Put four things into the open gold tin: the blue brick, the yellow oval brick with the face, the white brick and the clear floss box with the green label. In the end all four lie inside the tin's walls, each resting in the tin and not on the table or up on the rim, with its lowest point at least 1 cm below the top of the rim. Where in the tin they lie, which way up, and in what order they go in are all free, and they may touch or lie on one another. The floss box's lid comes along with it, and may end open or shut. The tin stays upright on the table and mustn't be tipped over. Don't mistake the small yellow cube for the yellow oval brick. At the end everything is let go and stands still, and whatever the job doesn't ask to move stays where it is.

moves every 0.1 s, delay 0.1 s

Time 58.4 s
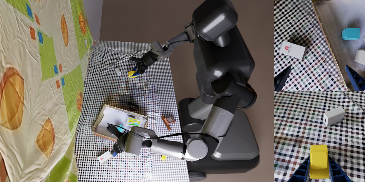C556 R490810495436577493490500599031e592734523 L471788353464589528563501577101e558714322

R498483496500500500469
R496478492
R494474482500493501490e494495505
R493473476500486501490e487488512
R491473474500484501490
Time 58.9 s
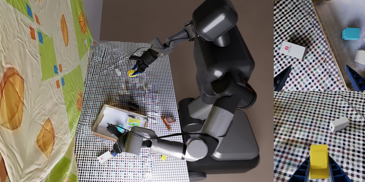C556 R489800490437577489483500599031e590732525 L471788353464589528563501577101e558714322

R492476472500483501490
R495485483500490501490
R497494496501497501490
hold
hold
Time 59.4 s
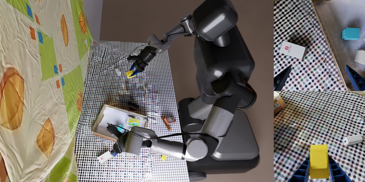C556 R487793482440577478466500594031e584727529 L471788353464589528563501577101e558714322

hold
R497500485500497500490
R494499470500495500490
R494499473499496500490
R493499473500496500490
R493500469500496500490
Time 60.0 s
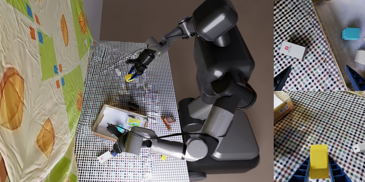C556 R485793473441577475461500592031e580729526 L471788353464589528563501577101e558714322

R492498462499495501490
R495499476500496500490
R495499476500496500490
R493499470500496500490
R493498462499495500490
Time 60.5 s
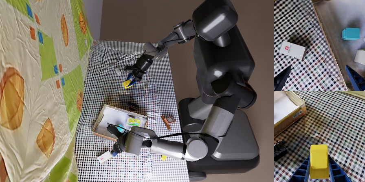C556 R482792458443577471454500589031e572733519 L471788353464589528563501577101e558714322

R495499475500496500490
R495499476500496500490
R493500470500495500490
R492498463500495501490
R495499476500497500490
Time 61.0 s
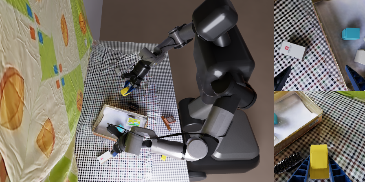C556 R478792443445577466447500585031e565735510 L471788353464589528563501577101e558714322

R496499475500496500490
R494500470500495500490
R493498462499494500490
R494498476500497500490
R495498475500497500490
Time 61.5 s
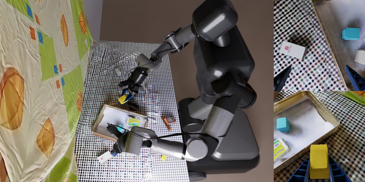C556 R475792428448577462440500580031e557736500 L471788353464589528563501577101e558714322

R494501469500496500490
R493499462499494500490
R495498475499496500490
R494504477500497501490
R494512471500495500490
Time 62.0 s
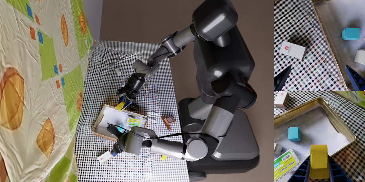C556 R472792414451576458435500576031e551734490 L471788353464589528563501577101e558714322

R495513466500494500490
R494519475500495500490
R497527481500495500490e490492480
R498526491e492493487
R499521497
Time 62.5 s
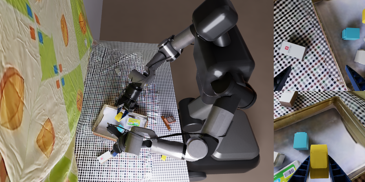C556 R470802402455576454429500570031e547732479 L471788353464589528563501577101e558714322

R500516499
R501513499
R500506499
hold
R500499499499499500520
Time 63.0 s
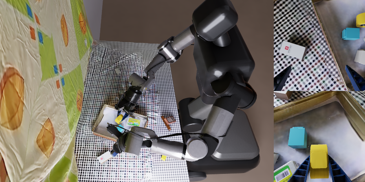C556 R470809402455577454428500570031e546731476 L471788353464589528563501577101e558714322

R500498499499499500520
R501491503500500500516
R504484504e495496518
R510476511e499498531
R515471517500500501500
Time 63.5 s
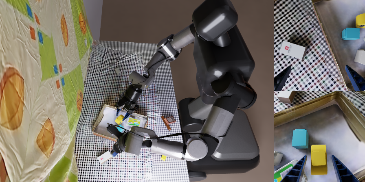C556 R471804403455576454428500570050e546731481 L471788353464589528563501577101e558714322

R523468524497503503540
R528467529496505504540
R530473530497505504536
R527475527497504504518
R517488516498502501507
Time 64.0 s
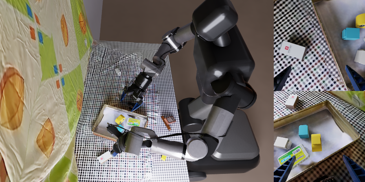C556 R483787416447571454433498574097e555734500 L471788353464589528563501577101e558714322

R506498506
hold
hold
hold
hold
hold
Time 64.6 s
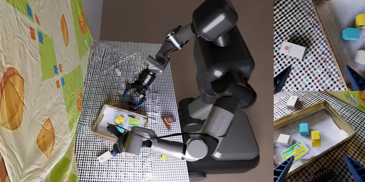C556 R485785418446570454434499575100e559735505 L471788353464589528563501577101e558714322

hold
hold
hold
hold
hold
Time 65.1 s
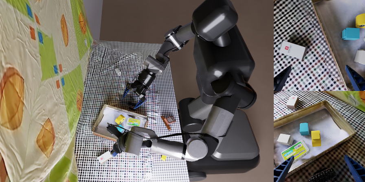C556 R485785418446570454434499575100e559735505 L471788353464589528563501577101e558714322

hold
hold
hold
hold
hold
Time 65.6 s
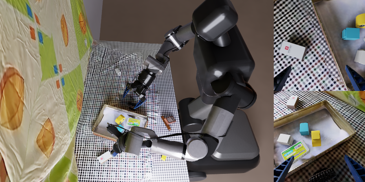C556 R485785418446570454434499575100e559735505 L471788353464589528563501577101e558714322

hold
hold
hold
hold
hold
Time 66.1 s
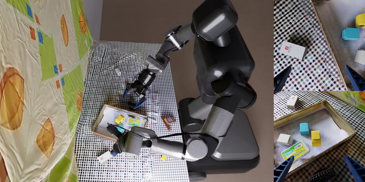C556 R485785418446570454434499575100e559735505 L471788353464589528563501577101e558714322

done
